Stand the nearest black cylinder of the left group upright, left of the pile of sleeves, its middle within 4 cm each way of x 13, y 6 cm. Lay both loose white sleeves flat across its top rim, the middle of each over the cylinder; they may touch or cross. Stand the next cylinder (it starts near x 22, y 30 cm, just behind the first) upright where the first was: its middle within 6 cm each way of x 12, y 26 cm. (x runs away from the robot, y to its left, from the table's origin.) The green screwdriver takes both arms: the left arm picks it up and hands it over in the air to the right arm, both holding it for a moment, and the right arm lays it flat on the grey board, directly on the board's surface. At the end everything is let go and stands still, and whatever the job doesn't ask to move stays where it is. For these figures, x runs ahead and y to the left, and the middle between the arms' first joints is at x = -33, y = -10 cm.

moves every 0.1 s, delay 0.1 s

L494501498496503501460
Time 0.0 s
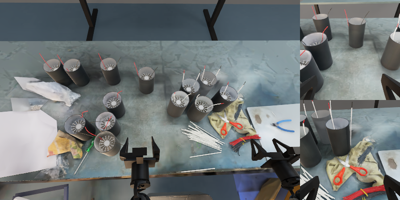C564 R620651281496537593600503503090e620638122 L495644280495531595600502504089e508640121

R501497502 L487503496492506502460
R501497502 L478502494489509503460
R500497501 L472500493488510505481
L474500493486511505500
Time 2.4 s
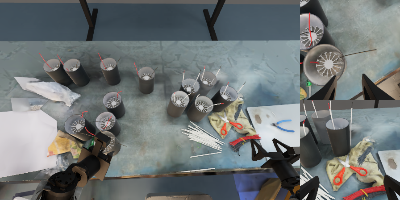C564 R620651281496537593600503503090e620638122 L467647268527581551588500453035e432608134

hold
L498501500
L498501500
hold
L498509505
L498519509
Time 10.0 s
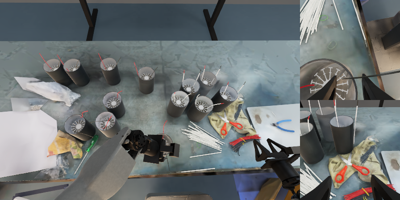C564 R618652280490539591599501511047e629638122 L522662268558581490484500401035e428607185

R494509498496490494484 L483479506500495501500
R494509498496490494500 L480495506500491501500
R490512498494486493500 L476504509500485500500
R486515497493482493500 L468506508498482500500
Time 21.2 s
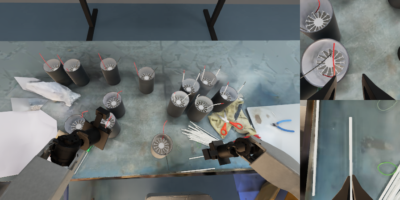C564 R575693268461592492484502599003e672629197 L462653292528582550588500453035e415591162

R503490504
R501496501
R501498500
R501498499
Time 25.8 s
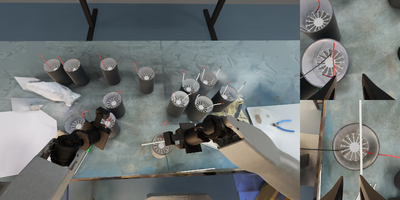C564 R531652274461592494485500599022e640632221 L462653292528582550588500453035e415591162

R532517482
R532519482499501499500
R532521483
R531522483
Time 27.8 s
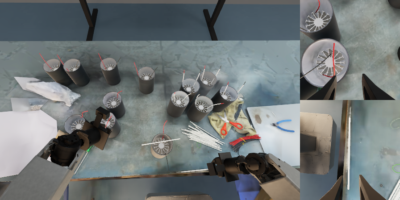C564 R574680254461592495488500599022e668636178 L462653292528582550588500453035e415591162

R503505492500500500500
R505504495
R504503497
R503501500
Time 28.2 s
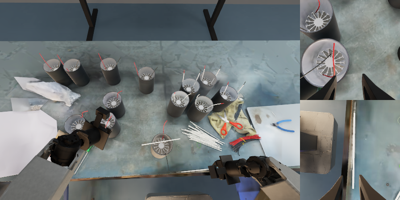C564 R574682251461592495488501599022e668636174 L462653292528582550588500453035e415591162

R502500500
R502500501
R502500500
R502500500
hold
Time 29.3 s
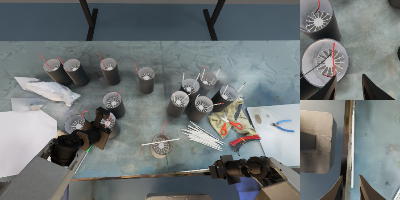C564 R575684252462592496489500599022e667637174 L462653292528582550588500453035e415591162

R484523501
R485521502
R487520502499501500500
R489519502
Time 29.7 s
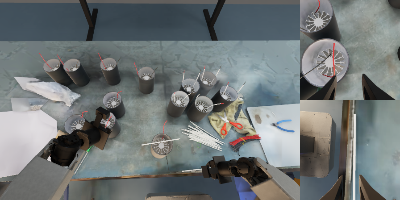C564 R570692252461592495489501599022e663639173 L462653292528582550588500453035e415591162

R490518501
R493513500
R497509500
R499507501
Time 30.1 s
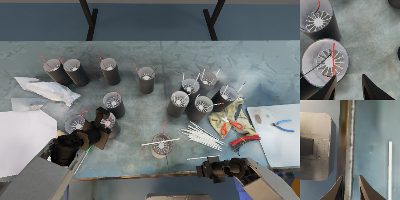C564 R568698252461592495490501599022e659640173 L462653292528582550588500453035e415591162

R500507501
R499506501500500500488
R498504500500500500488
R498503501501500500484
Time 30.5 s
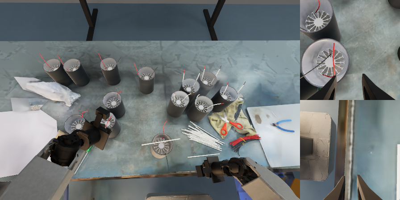C564 R568699252461592494489502599013e659640173 L462653292528582550588500453035e415591162

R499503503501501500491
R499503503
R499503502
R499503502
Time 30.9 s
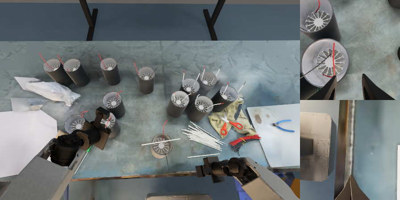C564 R568699252460592495490501599000e659640173 L462653292528582550588500453035e415591162

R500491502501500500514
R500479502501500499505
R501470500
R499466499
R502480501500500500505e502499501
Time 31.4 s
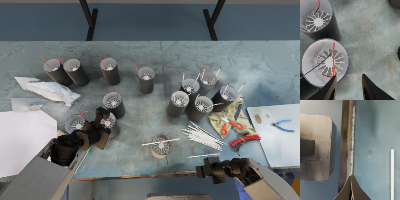C564 R566692251460592495490501599000e659640173 L462653292528582550588500453035e415591162

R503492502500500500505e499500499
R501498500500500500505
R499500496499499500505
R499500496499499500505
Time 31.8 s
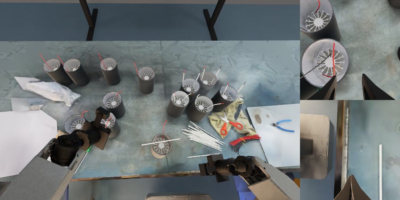C564 R568688253461592497491499600000e660640174 L462653292528582550588500453035e415591162

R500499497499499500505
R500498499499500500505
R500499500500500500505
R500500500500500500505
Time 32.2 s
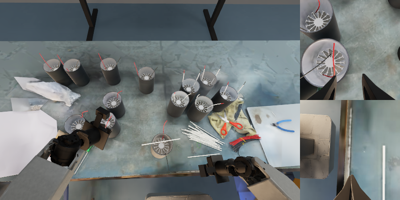C564 R567689252461592496490500600000e660640174 L462653292528582550588500453035e415591162

R500500500500500500505
R505501508500500500522
R509502517500500500522
R513503523500500500513
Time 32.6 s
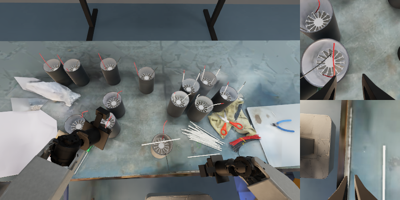C564 R568689253461592495489501599015e660640175 L462653292528582550588500453035e415591162

R515501529
R514502528
R513504525
R508503515
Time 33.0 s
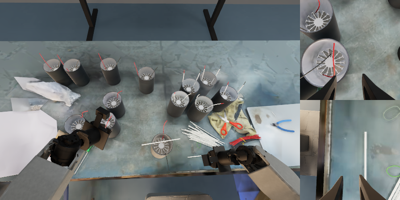C564 R573691263461592496490500599022e660639180 L462653292528582550588500453035e415591162

R504507510
R502512508
R501512507
R500511504
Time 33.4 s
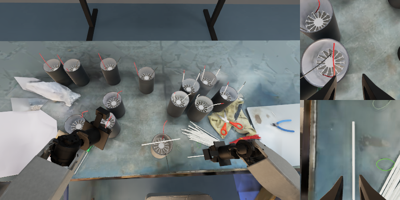C564 R576694268462592496490500599022e660639182 L462653292528582550588500453035e415591162

R498509502
R497507501
R498507500
R498507500
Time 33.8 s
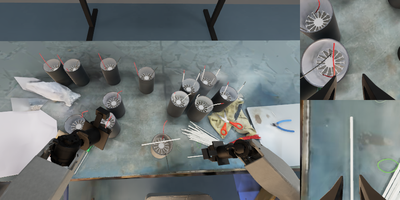C564 R576697269462592496490500599022e658640182 L462653292528582550588500453035e415591162

R499507499
R498506499
R498505499
R498504499
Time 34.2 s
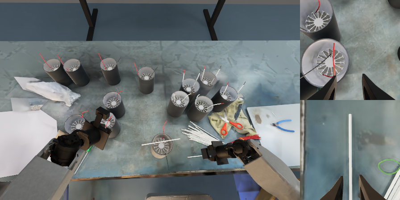C564 R576699269462592496490500600022e658640182 L462653292528582550588500453035e415591162

R498503500
R498503500
R498503500
R498503500
R498503500
R498503500
R498503500
R498503500
R498503500
R498502500
R498503500
R498503500
R498502500
R498503500500499500478
R498503500500499500478
R499502501501500500491
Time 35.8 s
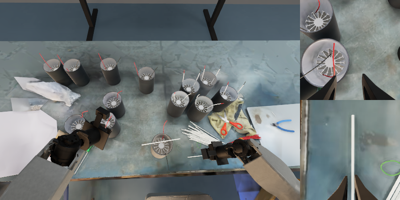C564 R576699268461592494489502599006e658640182 L462653292528582550588500453035e415591162

R499500501
hold
hold
R500488500501500500509
R500476500
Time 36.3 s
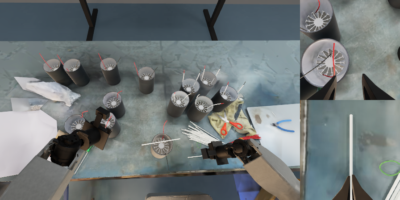C564 R576699269461592495489501599003e658640182 L462653292528582550588500453035e415591162

R500469500
R503469501
R504481501
R503491502
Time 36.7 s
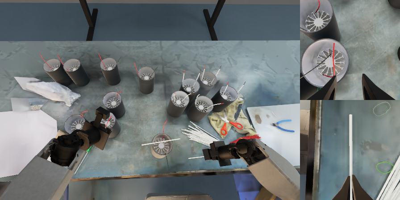C564 R574689267460592495489501599003e659639183 L462653292528582550588500453035e415591162

R501498501
R502500500
hold
hold
hold
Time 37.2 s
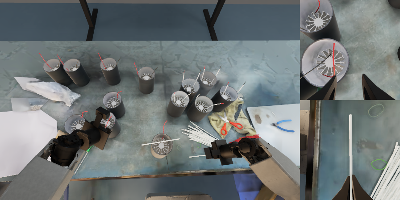C564 R575688268460592496489500599003e660639183 L462653292528582550588500453035e415591162

hold
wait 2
R495486500
R490473501
R484455504501498500500
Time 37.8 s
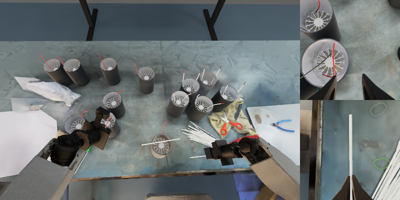C564 R574684267461592494490503599003e660638186 L462653292528582550588500453035e415591162

R481445507502497500500
R478441509502498501500
R477443509502498501500
R472458508e498490537
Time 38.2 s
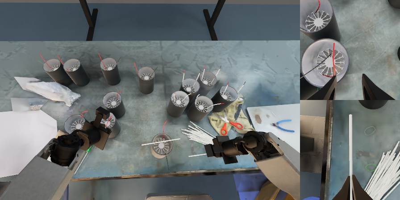C564 R568664268462592492487503599003e659636195 L462653292528582550588500453035e415591162

R468470507e494491536
R467482507
R467489510
R462496506501499501500
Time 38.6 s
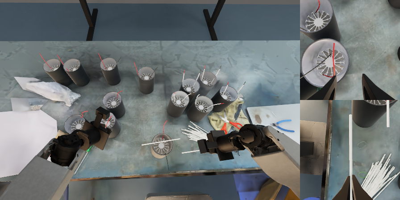C564 R557656271462592494486501599003e656634205 L462653292528582550588500453035e415591162

R460499503
R462498505e475499521
R462497507501499500500e475498522
R463495509
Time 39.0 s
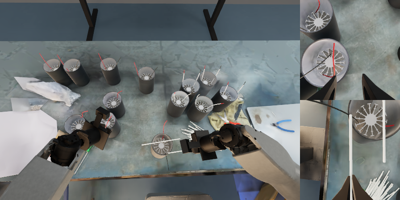C564 R543658270462592492485502599003e646635211 L462653292528582550588500453035e415591162

R462495508
R461496506500499501500
R461498504
R466504505
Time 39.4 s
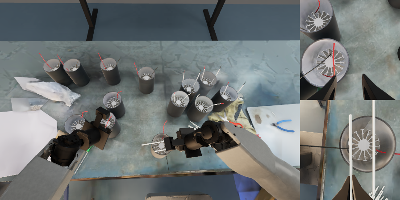C564 R529657272462592492484502599003e636635216 L462653292528582550588500453035e415591162

R470508505
R481511503
R490510501
R496505500501499501514
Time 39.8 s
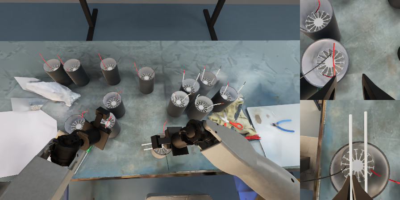C564 R520660274462592492484502599003e627636218 L462653292528582550588500453035e415591162

R498502499501499501512
R499501499500499500506
hold
hold
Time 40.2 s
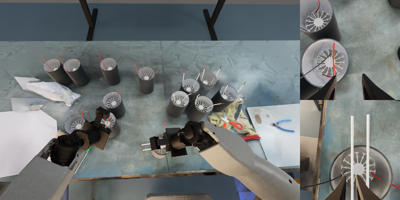C564 R519661273461592492483501599014e626636217 L462653292528582550588500453035e415591162

R498499500
R502489500
R506480501
R509473503
R511471505
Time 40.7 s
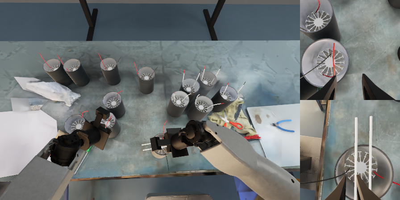C564 R520658272461592491482503598014e627635218 L462653292528582550588500453035e415591162

R507482504
R503493503
hold
hold
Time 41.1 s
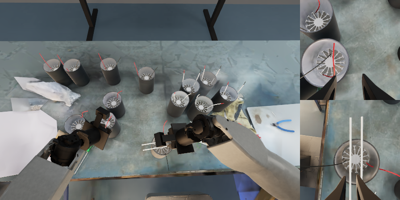C564 R522650274461592493483501599014e629633222 L462653292528582550588500453035e416592162

hold
L502508507
L504517514
L505523519
L508523520e511517518
